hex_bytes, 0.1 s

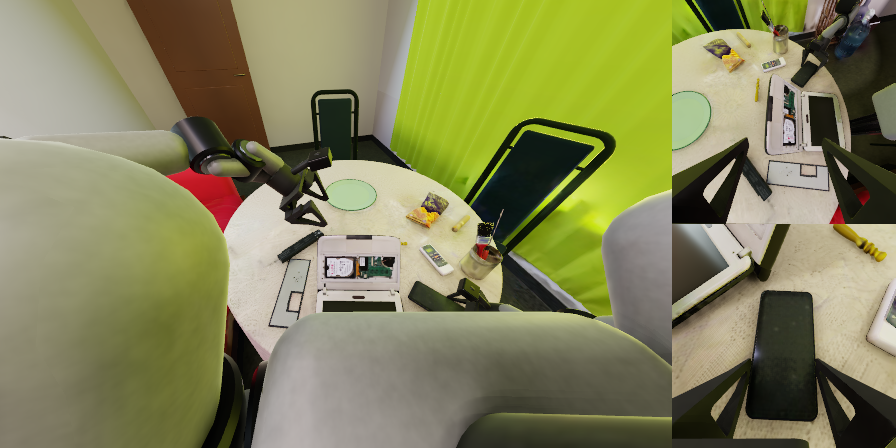R 329 581 212, -57 72 40, 58 0 82, 77. L -34 293 337, 68 73 0, 0 0 -100, 89. Base. Camera 602, -1 71 70, 100 1 0

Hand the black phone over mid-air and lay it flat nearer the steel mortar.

7F07FC81480080080097F800800800800800800000800800800
